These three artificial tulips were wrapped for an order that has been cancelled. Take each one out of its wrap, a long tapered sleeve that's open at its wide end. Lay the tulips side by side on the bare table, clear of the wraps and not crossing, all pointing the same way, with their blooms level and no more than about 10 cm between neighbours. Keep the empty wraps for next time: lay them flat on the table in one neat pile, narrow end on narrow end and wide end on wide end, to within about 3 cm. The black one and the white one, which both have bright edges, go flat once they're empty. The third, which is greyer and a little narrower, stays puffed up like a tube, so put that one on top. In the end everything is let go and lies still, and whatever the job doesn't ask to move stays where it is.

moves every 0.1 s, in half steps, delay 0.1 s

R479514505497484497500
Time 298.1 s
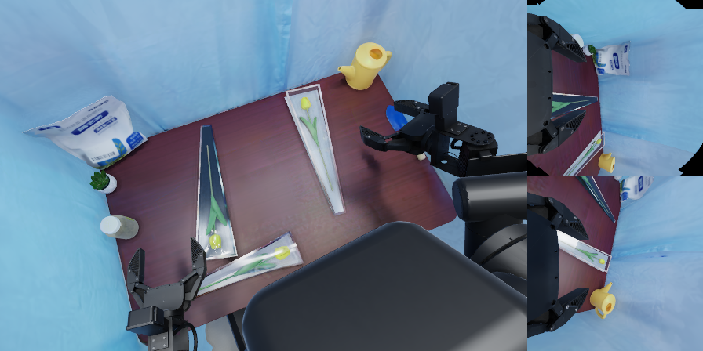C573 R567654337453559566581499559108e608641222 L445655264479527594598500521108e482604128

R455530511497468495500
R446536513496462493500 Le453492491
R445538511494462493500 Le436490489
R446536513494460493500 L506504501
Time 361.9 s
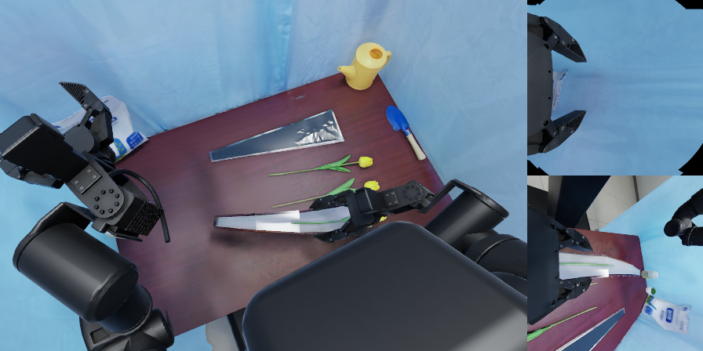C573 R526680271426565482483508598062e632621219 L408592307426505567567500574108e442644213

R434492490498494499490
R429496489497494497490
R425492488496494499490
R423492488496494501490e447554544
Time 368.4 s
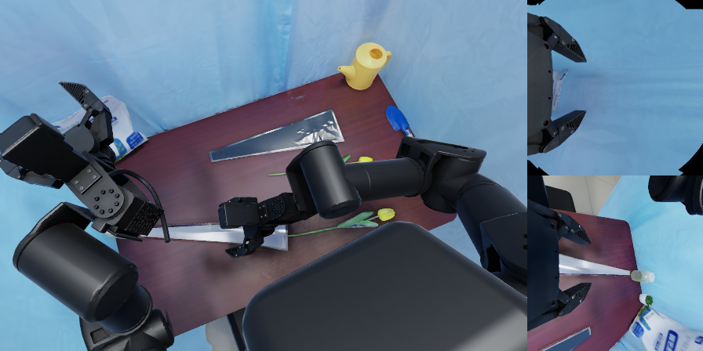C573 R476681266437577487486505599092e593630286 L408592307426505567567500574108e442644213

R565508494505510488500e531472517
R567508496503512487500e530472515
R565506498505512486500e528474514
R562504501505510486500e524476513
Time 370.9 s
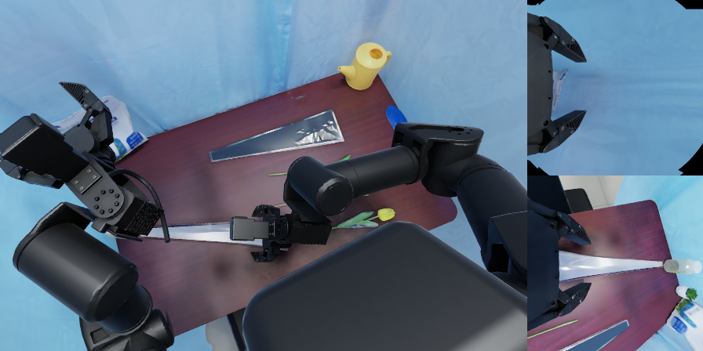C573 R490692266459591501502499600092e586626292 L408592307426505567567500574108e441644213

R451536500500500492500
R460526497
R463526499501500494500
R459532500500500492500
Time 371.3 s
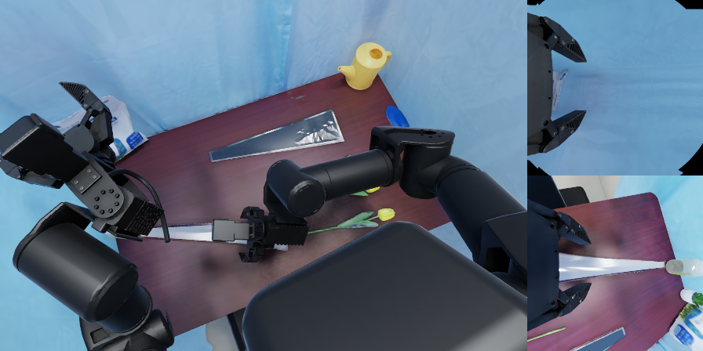C573 R483698266464593502502499600092e576628292 L408592307426505567567500574108e441644213

R462526497e447494503
R473524500501498498500e464492505
R478526503503498497500
R479524499
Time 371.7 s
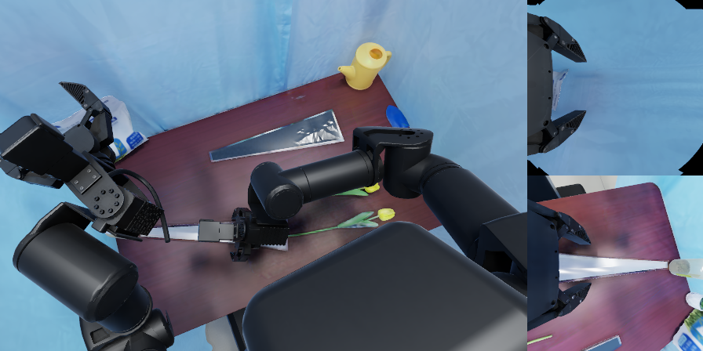C573 R477703266466594502501499600092e568628292 L408592307426505567567500574108e441644213

R485516498500500498500
R491514498
R494514499
R496514499
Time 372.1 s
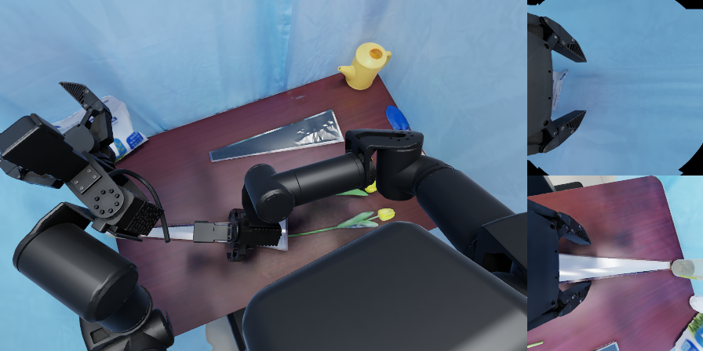C573 R475707266467594502502499600092e565628291 L408592307426505567567500574108e441644213

R495512497
R495514497
R495514497
R497510497
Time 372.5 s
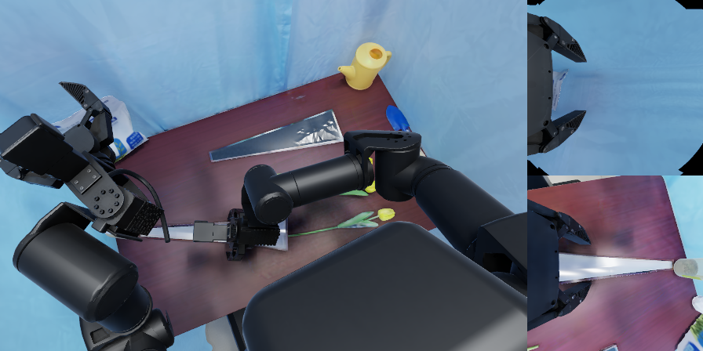C573 R474709267467594502502499600092e565629291 L408592307426505567567500574108e441644213

R499504494500500498461
R499502496500500498461
R499502496500500500468
R498502500500500500486
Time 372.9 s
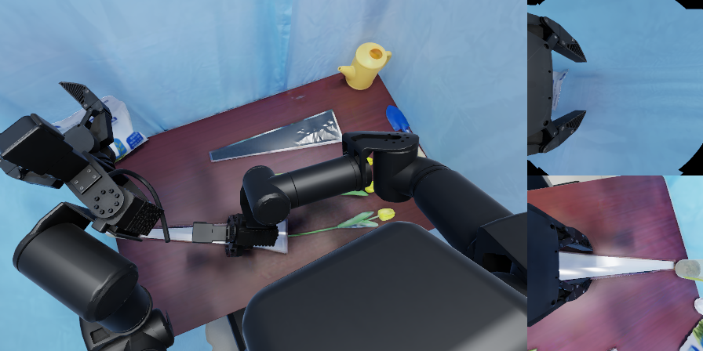C573 R474709265468595501501499600063e564629290 L408592307426505567567500574108e441644213

R500502502500500500490
R501502504502500500490
R501502504502500500490
R502502501
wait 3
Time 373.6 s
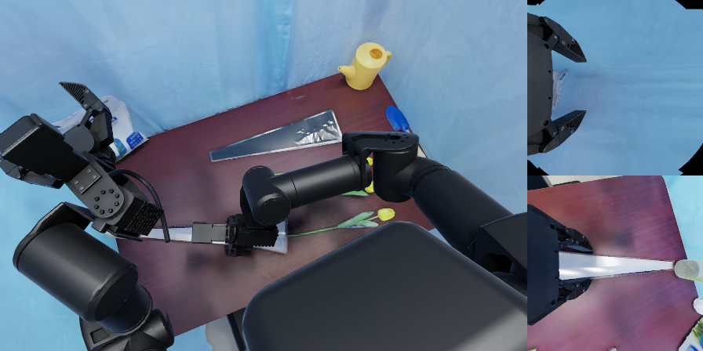C573 R473709266467595501501499600063e566629291 L408592307426505567567500574108e441644213

R506476501491500513490
R510452500483498525490
R514432507480498530490
R512424507482496529490
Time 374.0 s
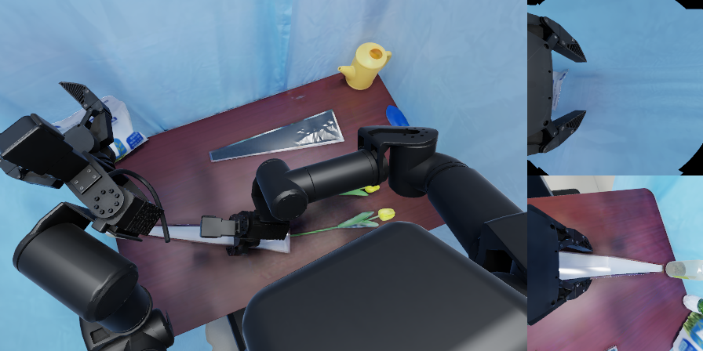C573 R475702265455589491499509600063e576626293 L408592307426505567567500574108e441644213

R514422515484496529490
R514422515484496529490
R512428530485494524490
R510434541489494521490
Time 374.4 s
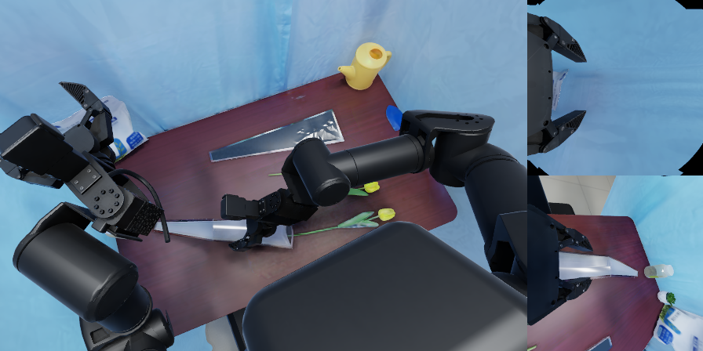C573 R478688267440577479492521597063e593619297 L408592307426505567567500574108e441644213

R505446561494494516490
R502460567494492510490
R497474554498496507490
R495482557501496504490
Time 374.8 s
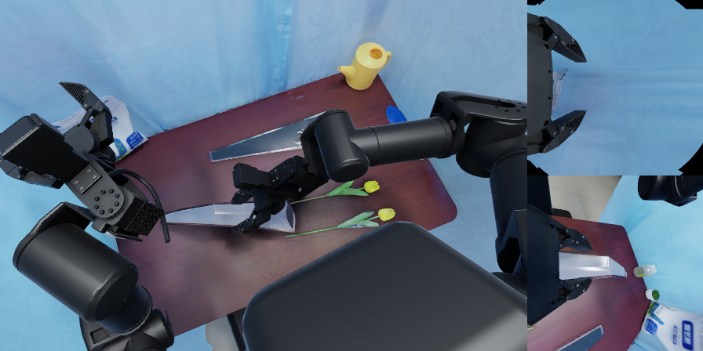C573 R479680279435571473486524596063e600612299 L408592307426505567567500574108e441644213

R496488561498492500490
R493488574500494500490
R490488570500494500490
R492488568498492500490
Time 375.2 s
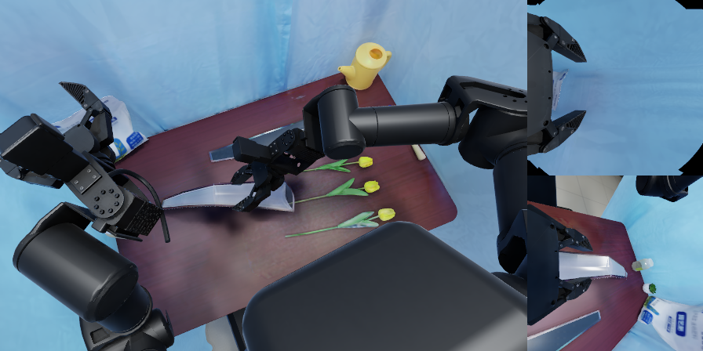C573 R479679291437571468481525595063e598608302 L408592307426505567567500574108e441644213

R492488570498492500490
R499490570500492500490
R503492571500492500490
R506492565500494500490
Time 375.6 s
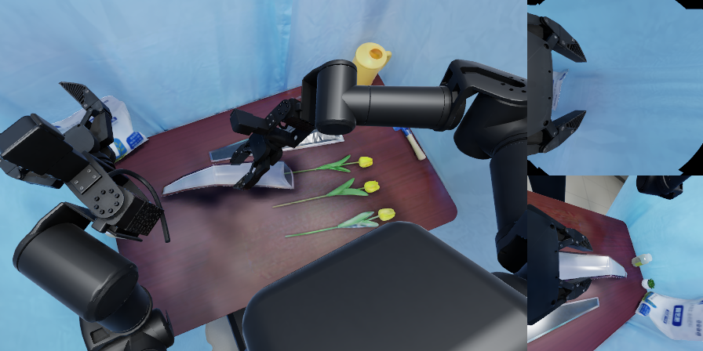C573 R479677306440571464475527593063e595604305 L408592307426505567567500574108e441644213

R515494560500494500490
R523494560498492500490
R524496558
R530498554500496500490
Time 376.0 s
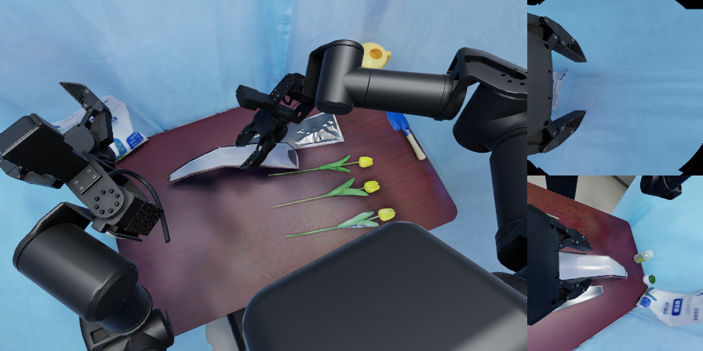C573 R484677318441571461471527592063e594602306 L408592307426505567567500574108e441644213

R539498550499492502490
R544500553
R548502552500498500490
R551502547500496500490
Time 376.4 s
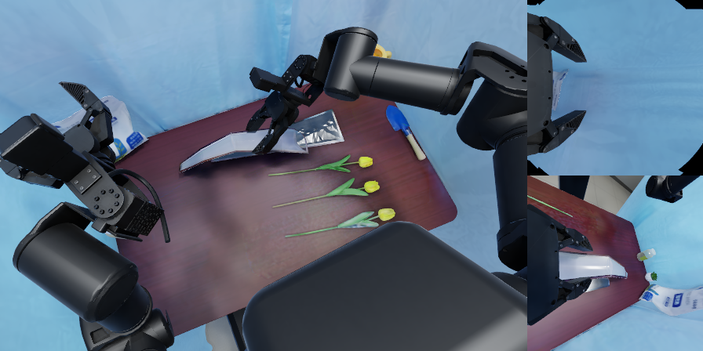C573 R492677328443570458467528590063e595600306 L408592307426505567567500574108e441644213

R548502544500496500490
R553504540
R557506538498498500490
R554506534
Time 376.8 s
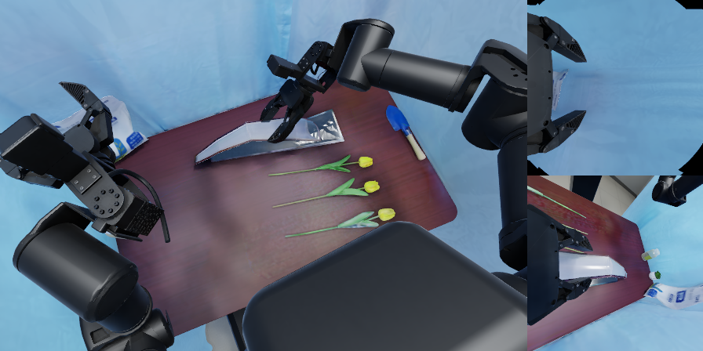C573 R503678336444570456465528589063e596600306 L408592307426505567567500574108e441644213

R552516528501500498490
R556524525503500495490
R541520515
R533528510504500493490
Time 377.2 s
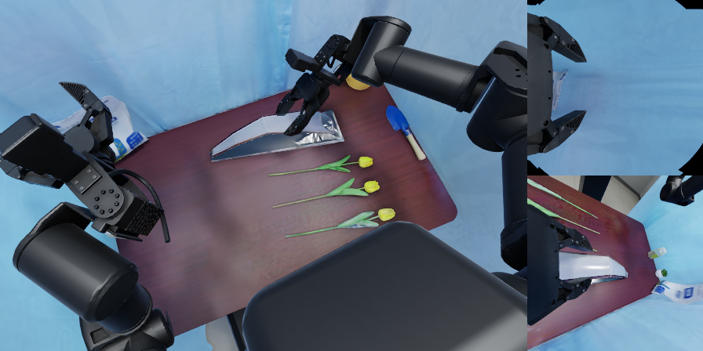C573 R514682342446572457466528590063e598600306 L408592307426505567567500574108e441644213

R536542512507500488490
R531556509512502483490
R517558504514502480490
R505534495507500488490
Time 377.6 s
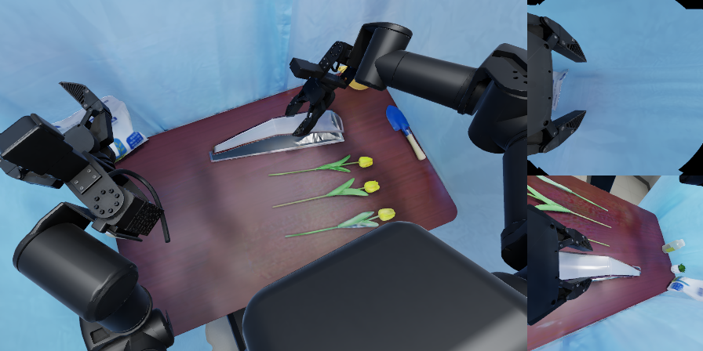C573 R520693344455582465470524593063e598601305 L408592307426505567567500574108e441644213

R499526496510500491490
R498528499514500490490
R499528494512500491490
R499520496511500493490
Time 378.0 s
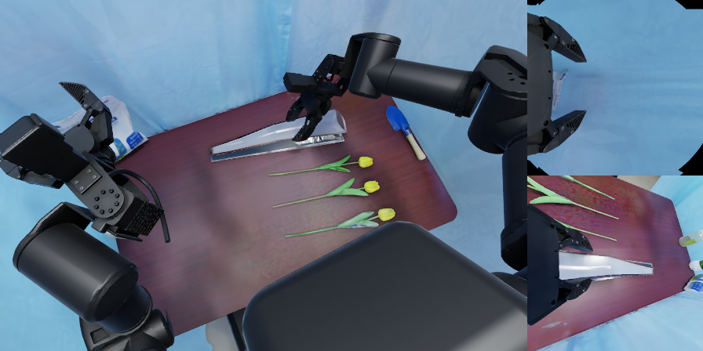C573 R521699344460588472473517595063e598601305 L408592307426505567567500574108e441644213

R499516496511500493490
R497512497511500495490
R495510497510500498490
R497510497510500498490
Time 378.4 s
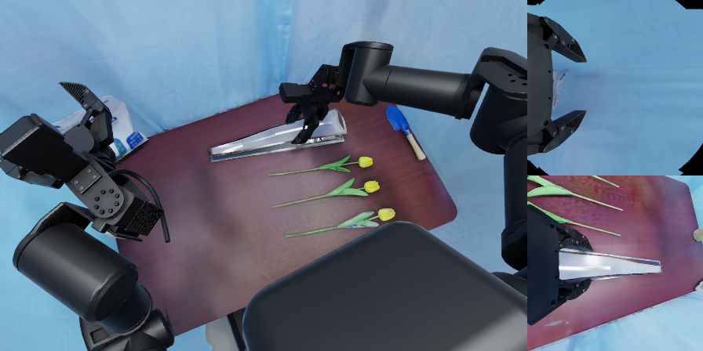C573 R521703345464591480474510596063e599601305 L408592307426505567567500574108e441644213

R499512494509500496490
R498512492507500496490
R499508494505500497490
R499502494
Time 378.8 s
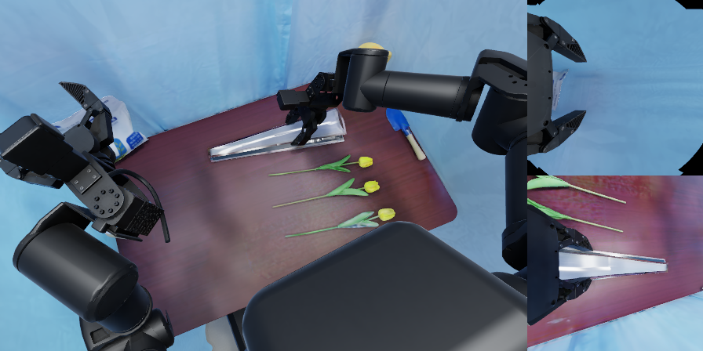C573 R521705345467593486475505597063e600601305 L408592307426505567567500574108e441644213

R497500495
R498498499
hold
R498498499
R498498499
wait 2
R498498499500500502524
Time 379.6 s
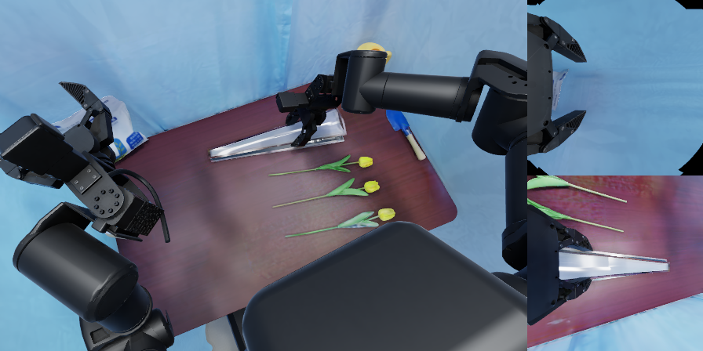C573 R521705345467593486474505597063e600601305 L408592307426505567567500574108e441644213

R498500499500500500524
R500500500500500500520
R500500500500500500508
hold
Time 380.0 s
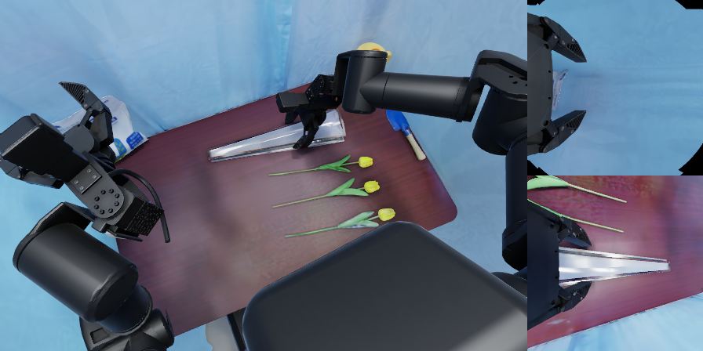C573 R521705344467593486474505597087e600601305 L408592307426505567567500574108e441644213

hold
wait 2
R500464500505500497500
R502428500508500492500
R505404497510500491500
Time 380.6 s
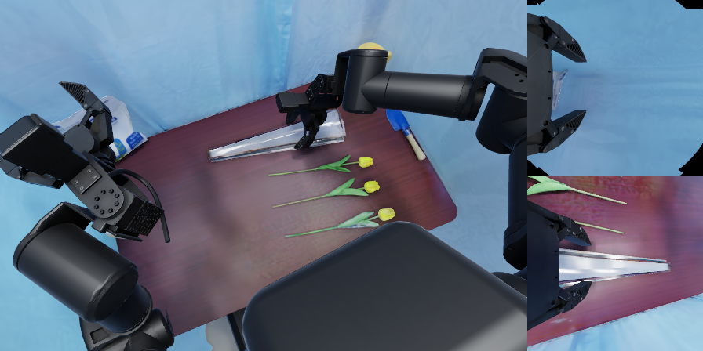C573 R522699344470595489475503597087e602597305 L408592307426505567567500574108e441644213

R512402491510500491500
R519402485508498490505
R522400482505498488505
R528398481505500488509
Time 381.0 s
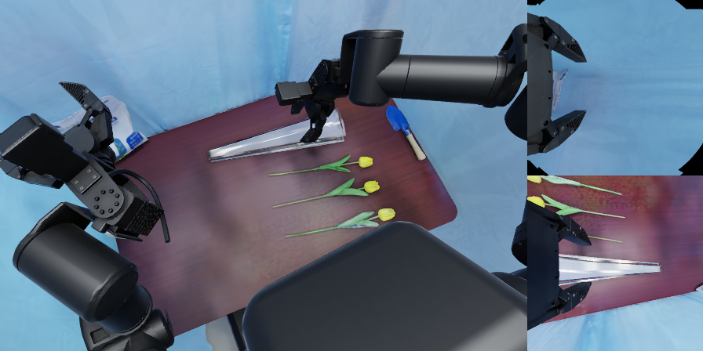C573 R526680340478597493475501597090e607587305 L408592307426505567567500574108e441644213

R532398478507500488506
R533398475507498486508
R531398474505498486506
R532398478505500488508
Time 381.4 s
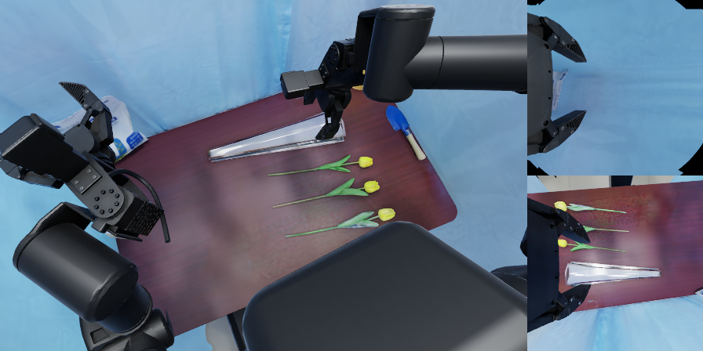C573 R533660335488599496475501597099e611576304 L408592307426505567567500574108e441644213

R534398477505500488506
R534400477507500486507
R534398479507500486505
R518438489506498492500
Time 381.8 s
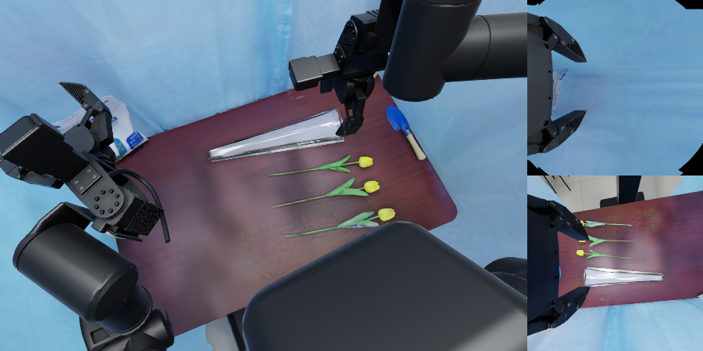C573 R540640328498600498475502597107e612567303 L408592307426505567567500574108e441644213

R503476503
hold
hold
hold
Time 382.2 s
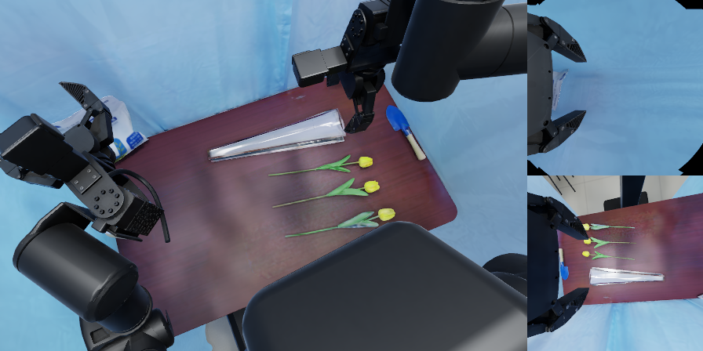C573 R540638329498600500474500597108e613563302 L408592307426505567567500574108e441644213

hold
hold
hold
hold
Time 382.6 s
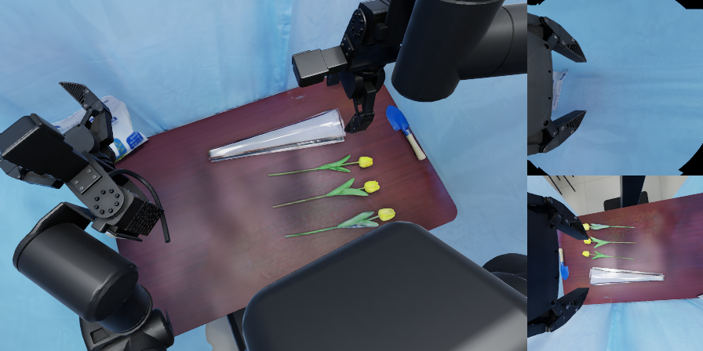C573 R541637329499600500474500597108e613563302 L408592307426505567567500574108e441644213

hold
hold
hold
hold
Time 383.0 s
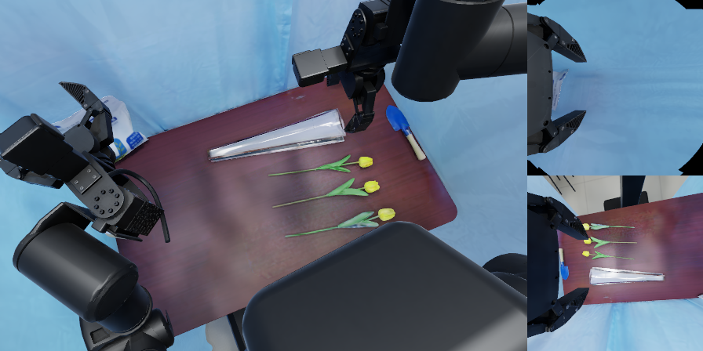C573 R541637329499600500475500597108e613563302 L408592307426505567567500574108e441644213

hold
hold
hold
hold
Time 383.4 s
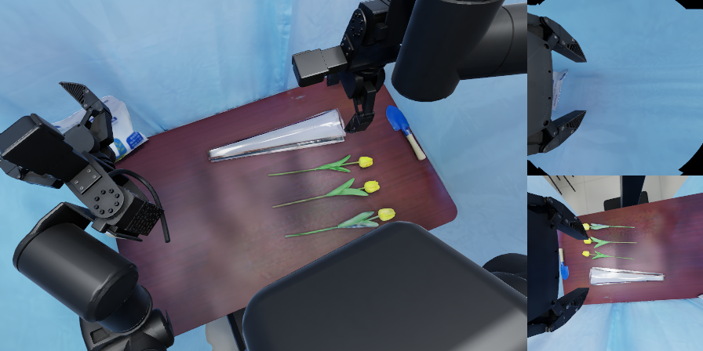C573 R541637329499600500475500597108e613563302 L408592307426505567567500574108e441644213

done
